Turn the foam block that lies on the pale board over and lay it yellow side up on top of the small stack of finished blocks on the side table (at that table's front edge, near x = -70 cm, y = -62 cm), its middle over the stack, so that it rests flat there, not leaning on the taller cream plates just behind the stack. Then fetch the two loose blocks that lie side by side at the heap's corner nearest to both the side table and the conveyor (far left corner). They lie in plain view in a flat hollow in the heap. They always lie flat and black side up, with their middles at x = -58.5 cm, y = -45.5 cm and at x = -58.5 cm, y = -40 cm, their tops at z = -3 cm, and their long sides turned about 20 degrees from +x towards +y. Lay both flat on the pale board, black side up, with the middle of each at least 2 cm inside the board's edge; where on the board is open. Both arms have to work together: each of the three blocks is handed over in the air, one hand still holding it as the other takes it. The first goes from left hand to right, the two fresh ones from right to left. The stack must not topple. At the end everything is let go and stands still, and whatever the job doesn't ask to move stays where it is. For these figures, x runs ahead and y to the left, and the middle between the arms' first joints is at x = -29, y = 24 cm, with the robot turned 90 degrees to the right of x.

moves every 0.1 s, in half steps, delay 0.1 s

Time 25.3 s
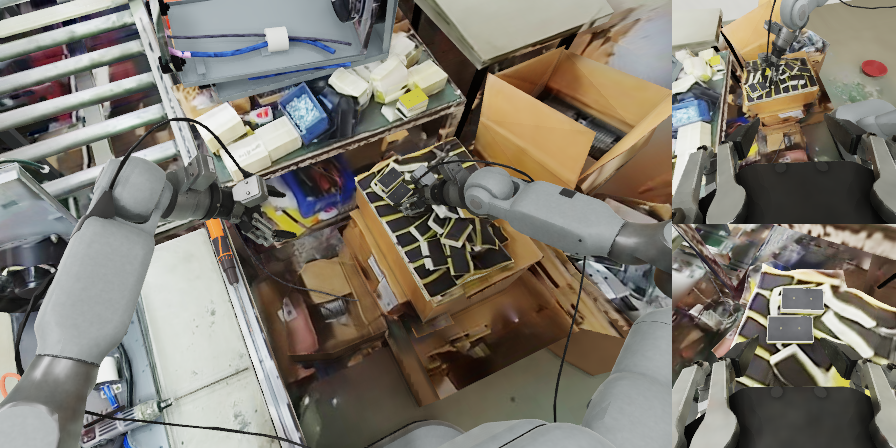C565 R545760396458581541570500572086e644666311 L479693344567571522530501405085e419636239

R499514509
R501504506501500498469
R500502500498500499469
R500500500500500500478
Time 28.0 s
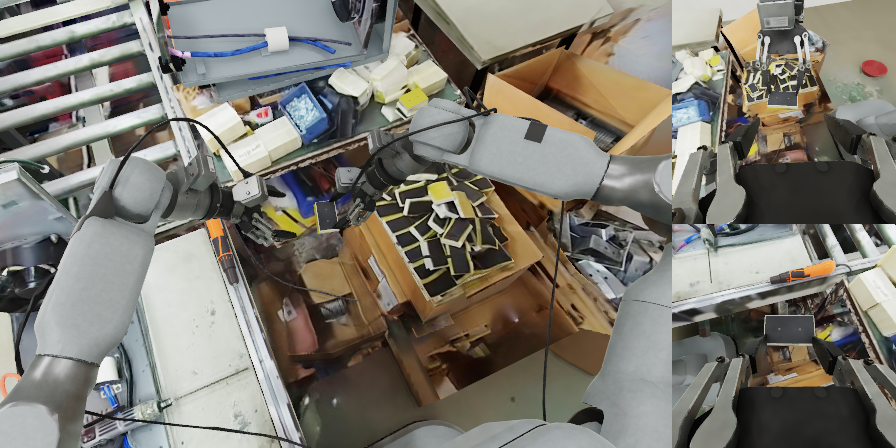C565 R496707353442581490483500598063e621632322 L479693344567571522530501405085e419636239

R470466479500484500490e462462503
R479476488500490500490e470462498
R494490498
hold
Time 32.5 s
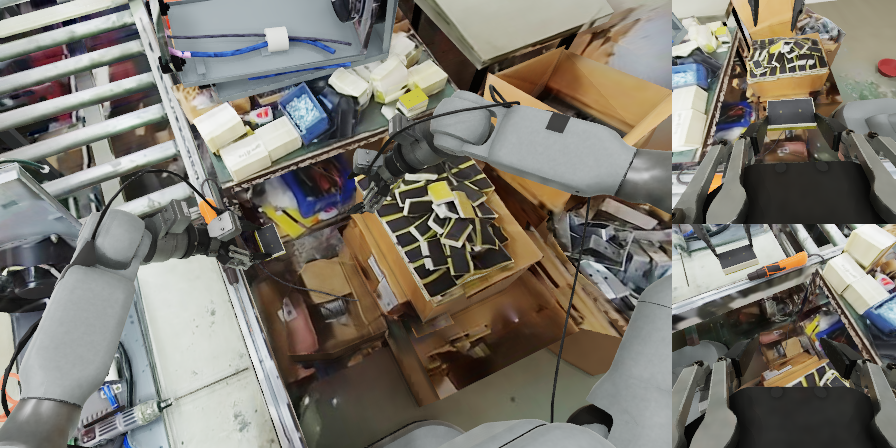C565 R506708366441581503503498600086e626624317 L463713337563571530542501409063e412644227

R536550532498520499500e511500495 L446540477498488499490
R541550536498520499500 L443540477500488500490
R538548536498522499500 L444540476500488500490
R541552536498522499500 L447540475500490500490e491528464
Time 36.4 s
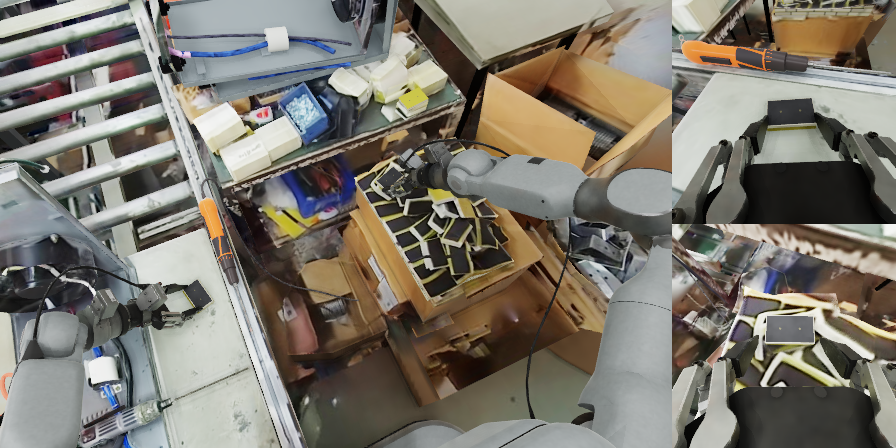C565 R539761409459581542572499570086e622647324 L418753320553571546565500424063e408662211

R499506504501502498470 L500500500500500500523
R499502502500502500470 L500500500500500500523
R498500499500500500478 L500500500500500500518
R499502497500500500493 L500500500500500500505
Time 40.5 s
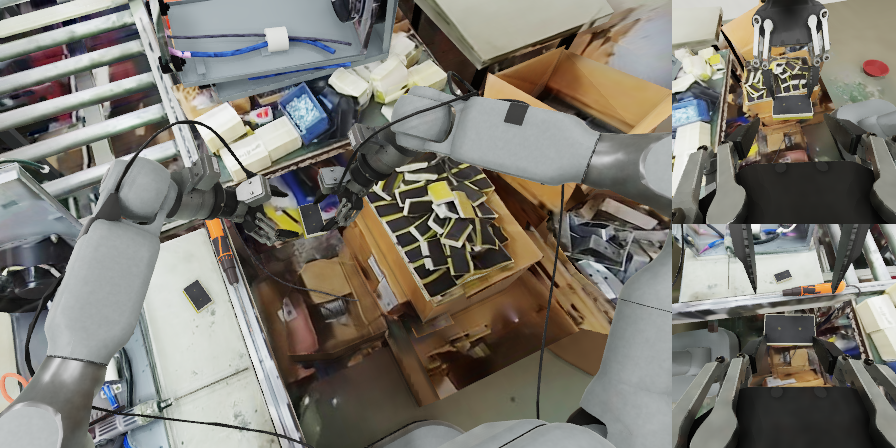C565 R490700348443581485472499596063e610616320 L480696345567571522530501405085e418643240

L514516500
L513516502
L514518500
L514516500
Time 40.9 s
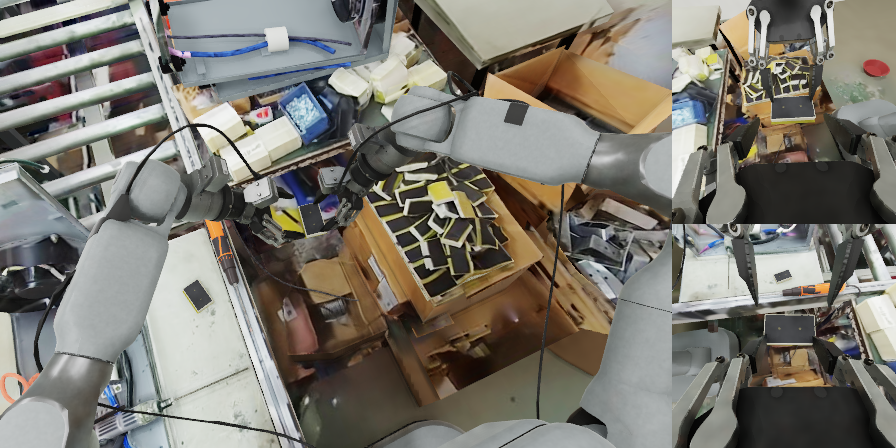C565 R490700348443581485472499596063e610616320 L483698346567571522530501405085e418644242

L514516500e504492505
L516516501e505492506
L510514500
L507508500502502501470
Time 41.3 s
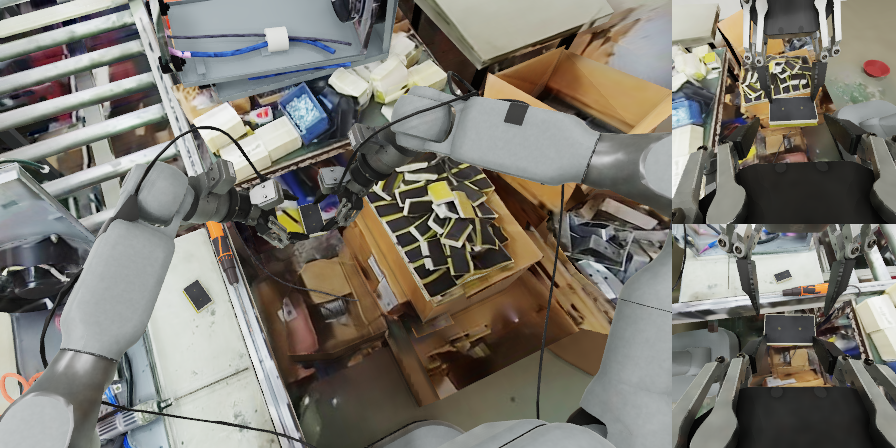C565 R490700348443581485472499596063e610616320 L485700346567571521530500405085e419643242

L506504499502502501469
L504504498500502500478
R498498496 L503504499500502500493
L503506499
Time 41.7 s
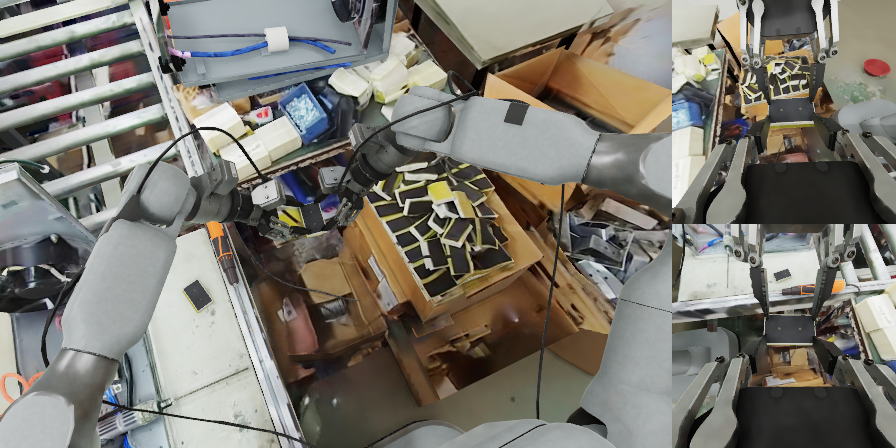C565 R490701349444581485472499596063e610616320 L485700346567571521529501404057e419643243

L503506499
L501506498
L501504498
L500504500
L500504500
L501504498
L501504498
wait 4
L500504500500500500528
L500504500500500500528
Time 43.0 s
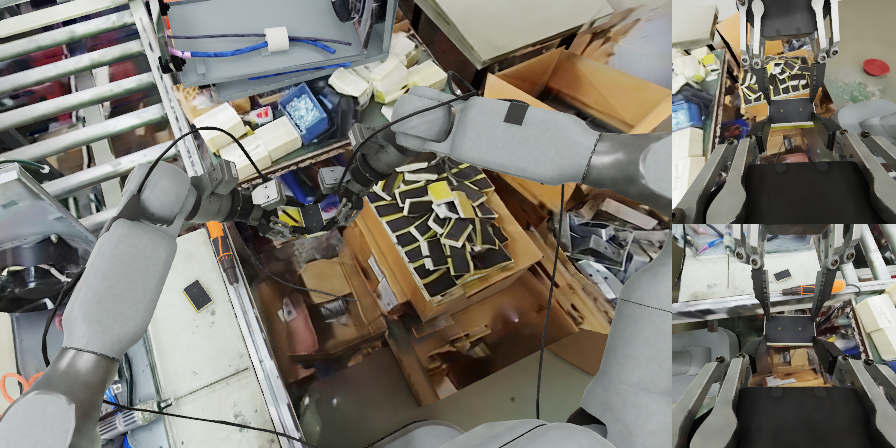C565 R490700348444581484472499596063e610616320 L485701346567571521529501404059e419643243

L501504498500500500521
R503502509 L502502497500500500506
R505506506
R507508505 L497496501
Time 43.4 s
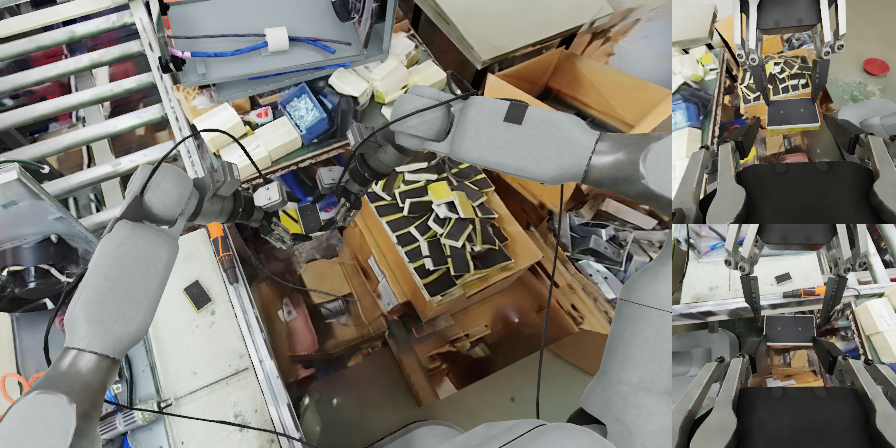C565 R489699348443581484472499596063e610615319 L486702346567571521529501404083e419644243

R506506502 L496496502
R503504499 L499496502
L503500502
L503504502
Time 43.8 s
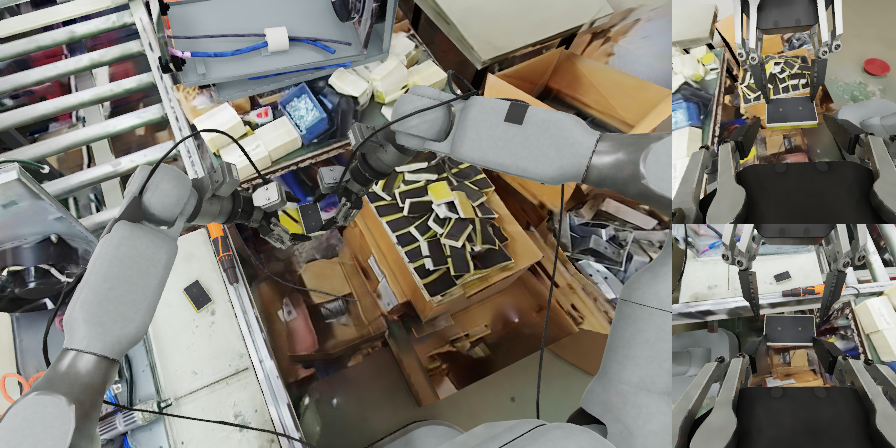C565 R490700348443581485472499596063e610615319 L486702346567571521529501404083e419644243

L504504501
L503504499
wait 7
L501500498500500500494
L502498497500500500494
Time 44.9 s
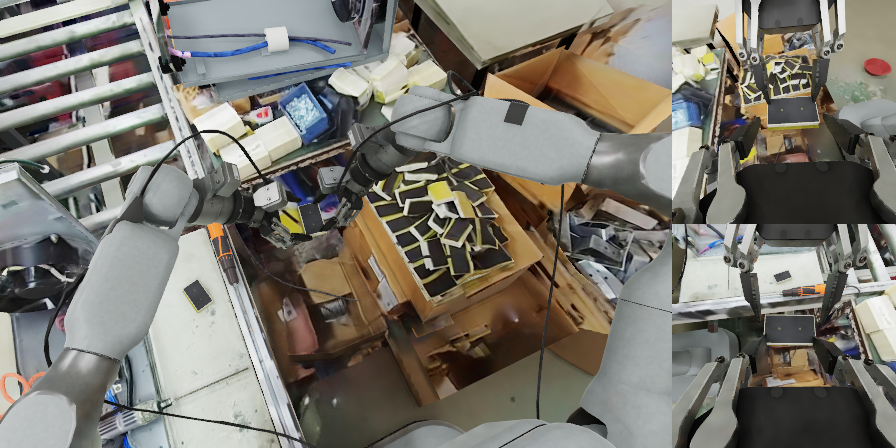C565 R490700348443581485472499596063e610616319 L486702346567571522529501404083e419644243

L502498497500500500473
L498498499500500500476
L496498499500500500483
L497498501498500499492
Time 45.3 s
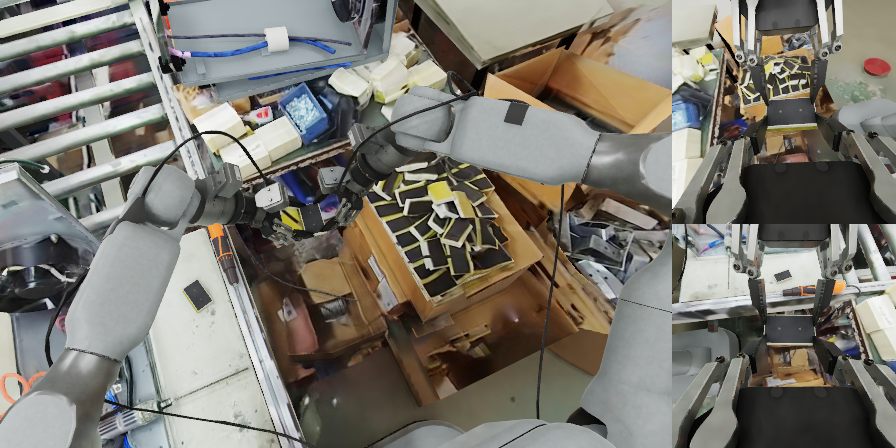C565 R490700348444581485472499596063e610616319 L487702346567571521529502404063e419644243

L497498501500500500492
L497500501500500500492
hold
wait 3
R502500501500500500524
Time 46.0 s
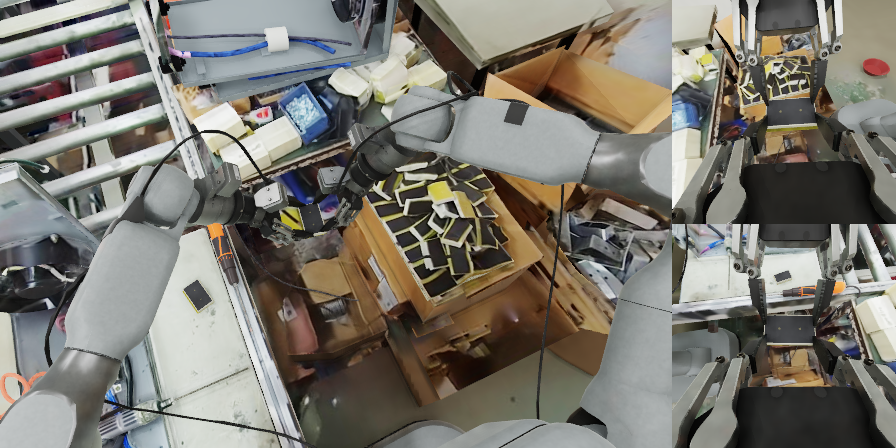C565 R490700348443581484472499596063e610616319 L486702346567571521529501404063e419644243

R502498501500500500524
R502496501498500499518
R503494502498500499505
R509484504 L492500497
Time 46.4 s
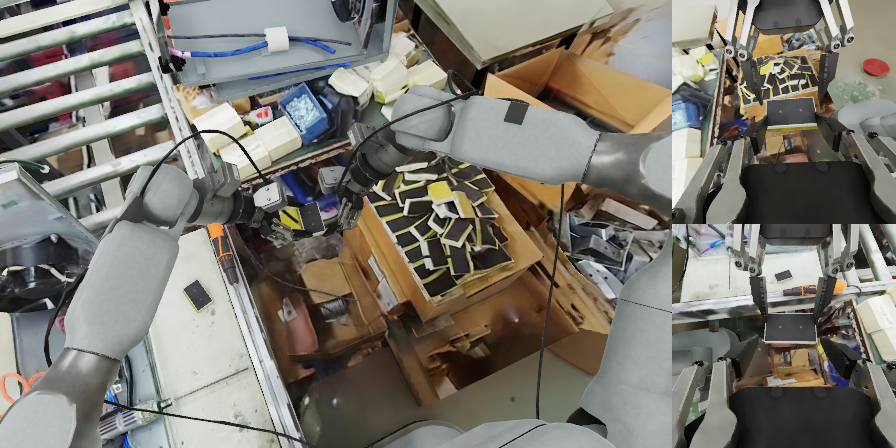C565 R490700348444581484472499596086e610615319 L486702346567571521529501404063e419644242

R515474506 L483500493
R528456509e520474482 L466506486500498500490
R537442513e526472477 L456514479500496500490
R525454513 L470512484
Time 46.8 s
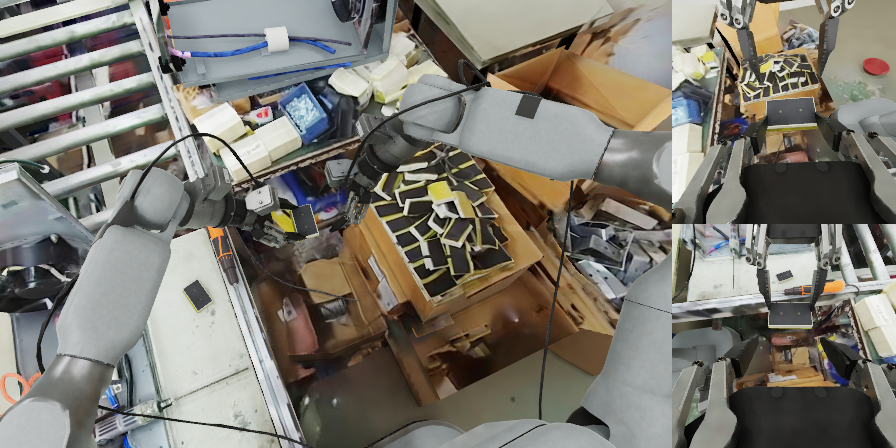C565 R495694349444581483471500596086e612613317 L481702344567571522529501404063e417644240

R516470511 L474522475499496502490
R517476504 L468530466500494500490
R511480505 L455538456498492499490
R502490504 L458540456498494499490
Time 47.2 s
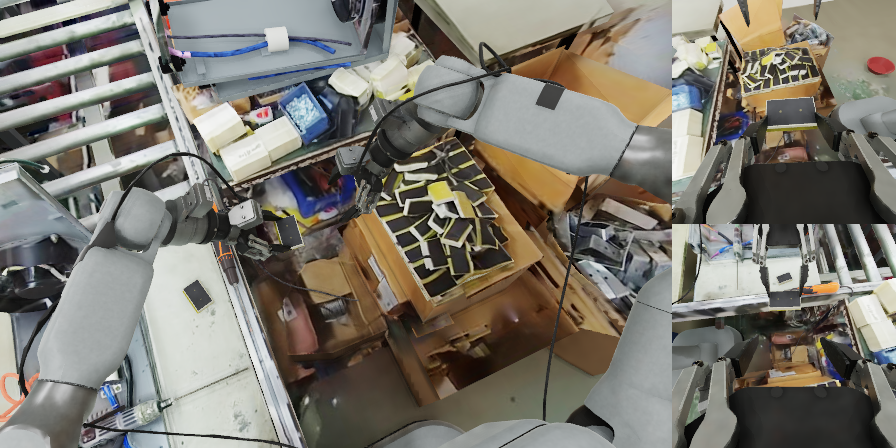C565 R499688350444581484472500596086e615610315 L474707339566571525534502406063e414646232

L461538458500494500490
Re496486492 L458538459500492500490
Re494484491 L459538457498492499490
L459540457498492499490
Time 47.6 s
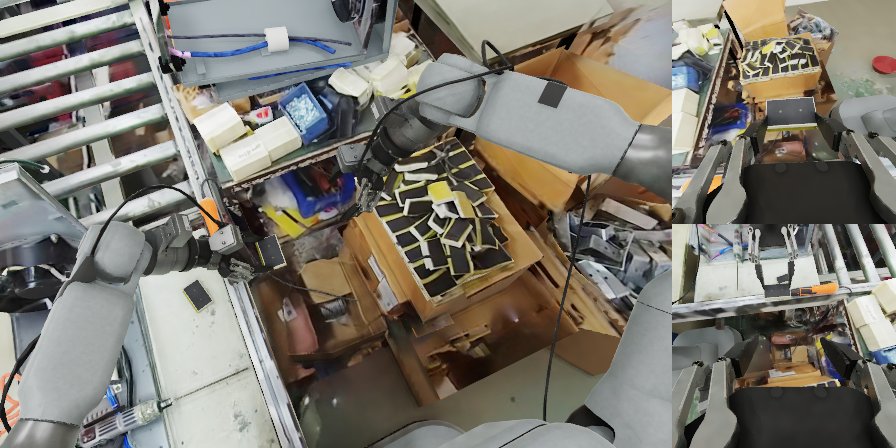C565 R499687351444581484472500596086e615609314 L463715329564571529539501408063e410649220

L459540457500494500490
L458538456499494502490
L458538459497492501490
L460538460498492499490
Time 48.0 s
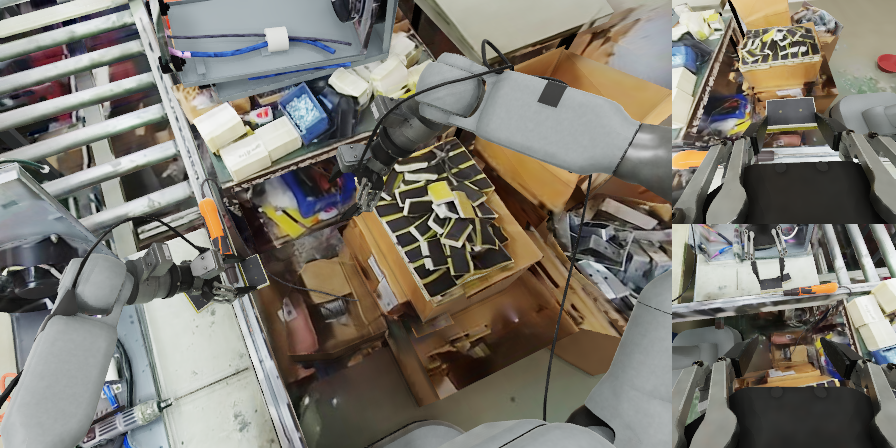C565 R499687351444581484472500596086e614609314 L455721322563572531543501410063e408651211

L458540459498492499490
L456538458500492500490
Re495486494 L458538459500492500490
Re495486494 L458538459498492499490
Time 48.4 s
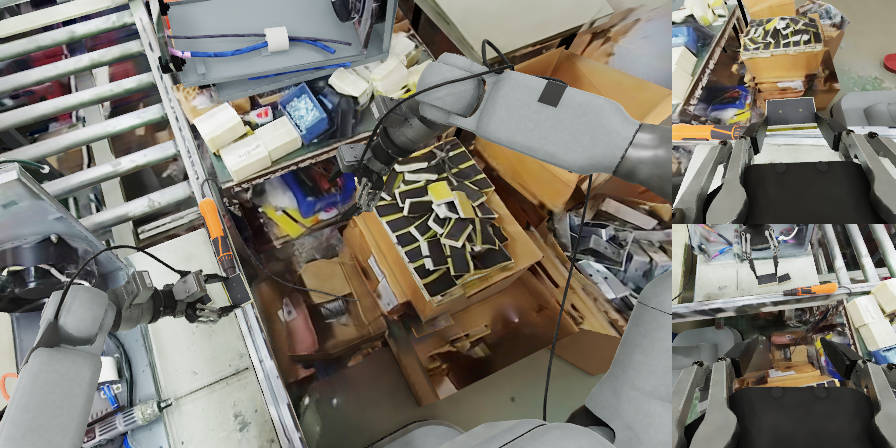C565 R499687351444581484472500596086e614608314 L446728314561571535548501413063e407653202

L458540459498492499490
L457540460500492500490
L457546463
L461550465498496499490
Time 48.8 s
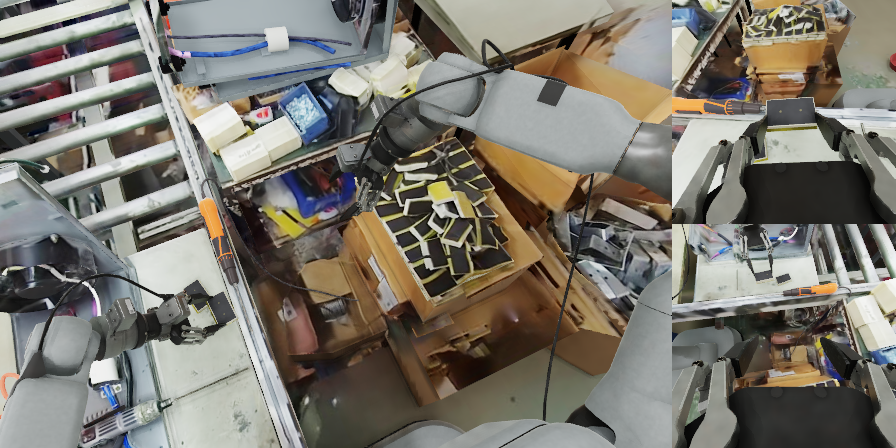C565 R499687351444581484472499596086e614607313 L437736306559571538553502415063e407654195

L462550467
L466546472e501520488
L475536480e501518491
L484528489
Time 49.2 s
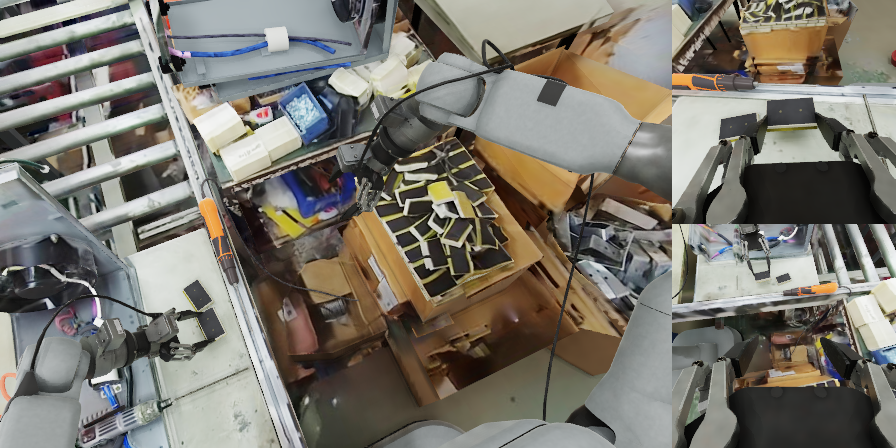C565 R499687351444581484472500596086e613607313 L431745300559571538554501416063e408657193

L488526492
L491524492
L495520494
Re496490495 L495518497
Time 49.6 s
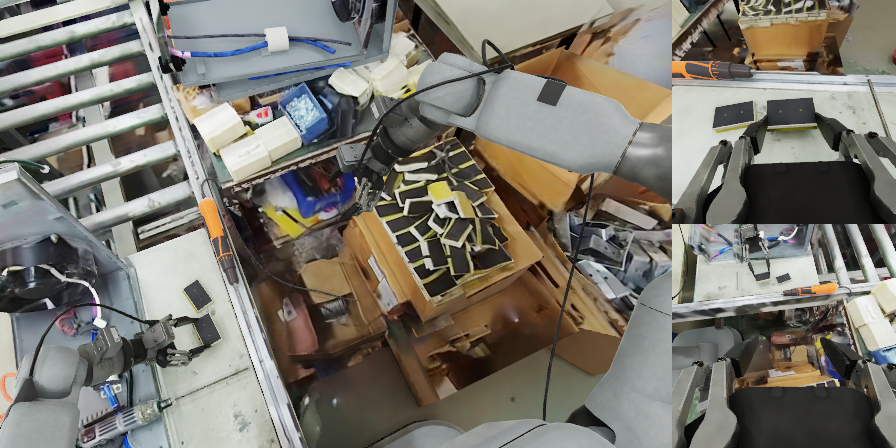C565 R499687351444581484472500596086e613607313 L428749298559571538554501416063e408659193

Re496490495 L498514499500498500490
L501514498
L501514498
L501516498
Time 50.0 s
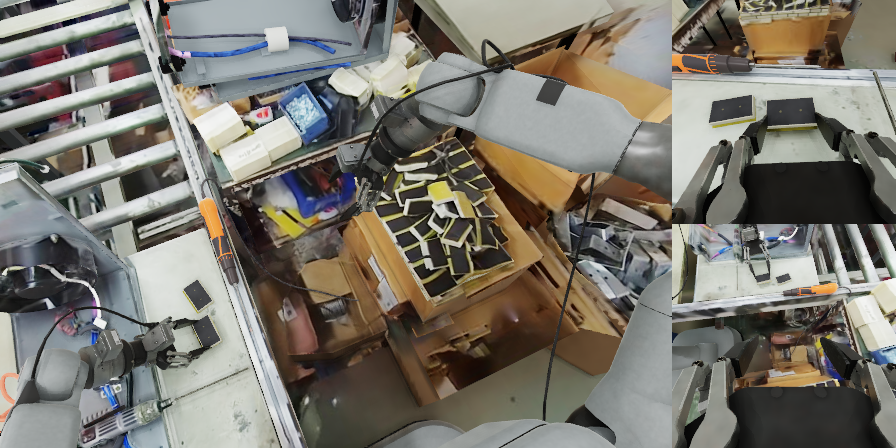C565 R499687351444581484472499596086e613606313 L427752298558571539555501416063e408659193

L502512501
L504506501500500500523
L503502502500500500523
L503502499500500500518
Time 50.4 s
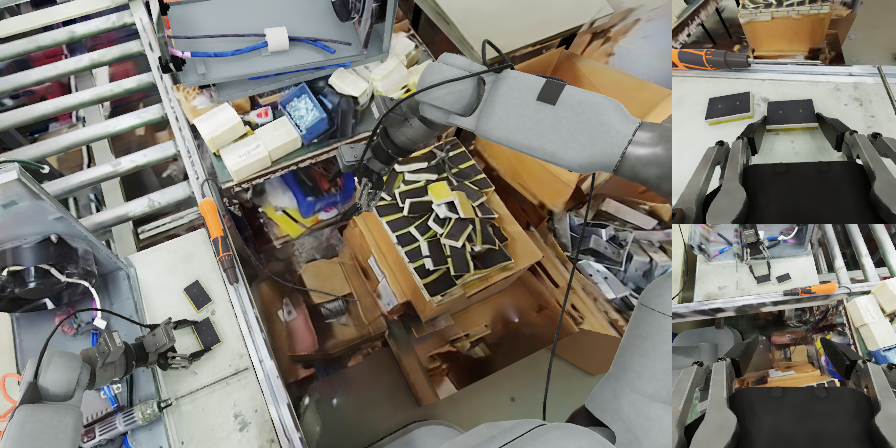C565 R499687351444581484472500596086e613606313 L427754298558571539555501416074e408660193

L503502499500500500505
hold
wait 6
L496484499
L491470496
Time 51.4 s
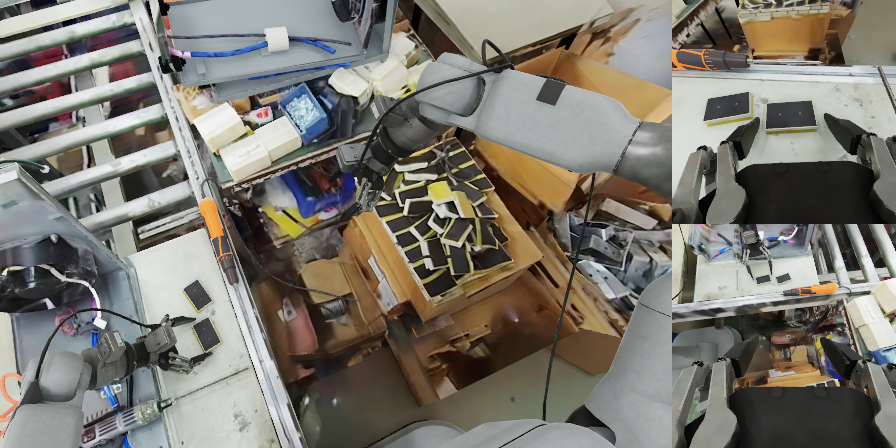C565 R499687351444581484472500596086e613605313 L427754298558571539555501416085e408659193

L482438495
L476416496
L477424501
L484446501
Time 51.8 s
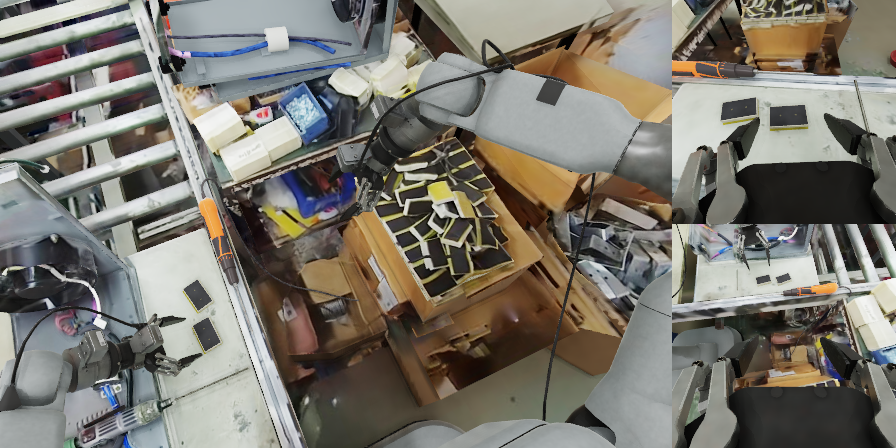C565 R499687351444581484472500596086e613605313 L424743296558572538555500416085e408657189

L494472501
L498486503
L501494503
L499496502
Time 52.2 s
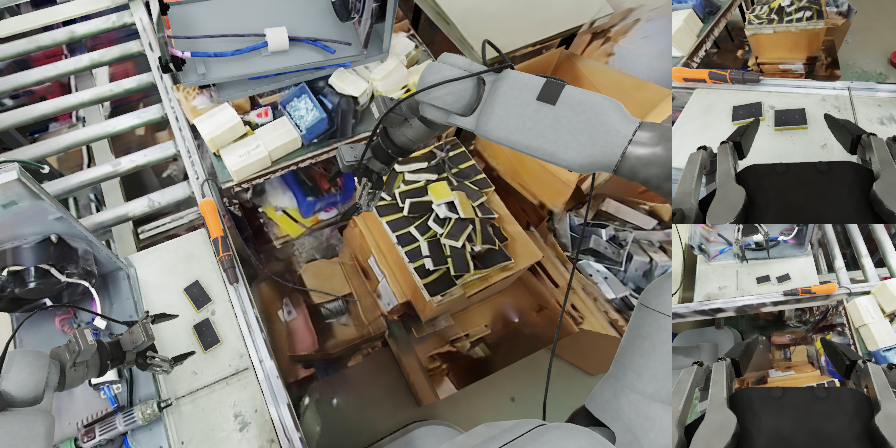C565 R499687351444581484472500596086e613605313 L423738296558571539555501416085e408656188

L499496502
hold
hold
hold
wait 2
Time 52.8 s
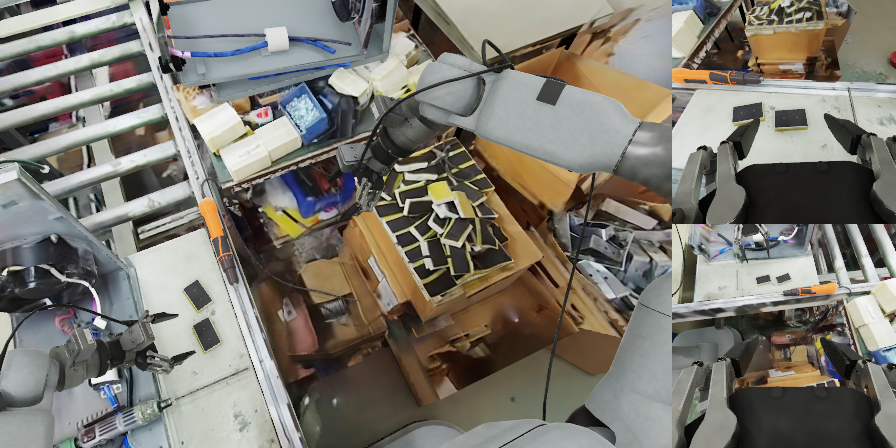C565 R499687351444581484472500596086e613605313 L423738296558571539555501416085e408656188

hold
hold
hold
hold
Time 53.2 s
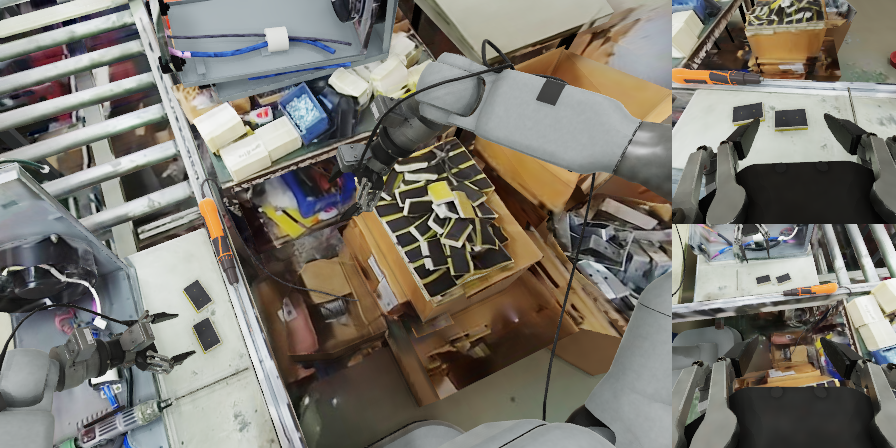C565 R499687351444581484472500596086e613605313 L423738296558571539555501416085e408656188

hold
hold
hold
hold
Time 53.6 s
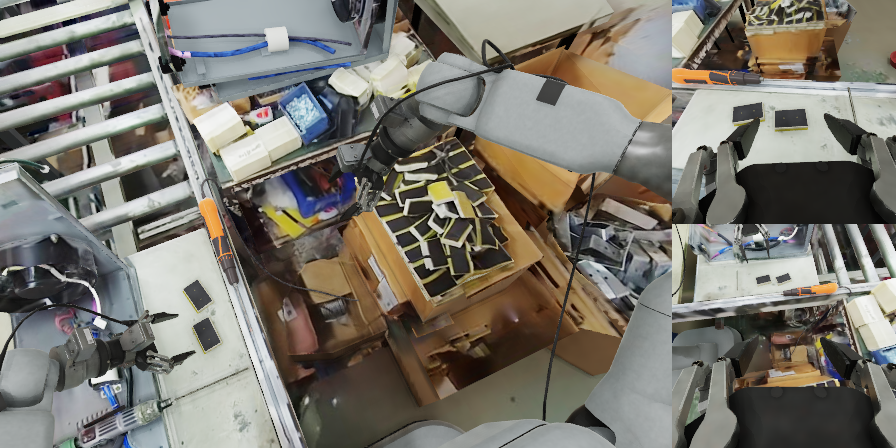C565 R499687351444581484472500596086e613605313 L423738296558571539555501416085e408656188

hold
hold
hold
hold
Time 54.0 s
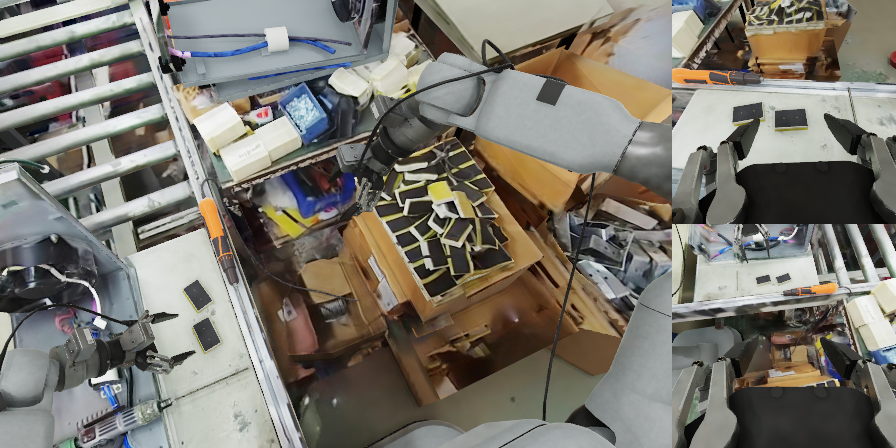C565 R499687351444581484472500596086e613605313 L423738296558571539555501416085e408656188

done
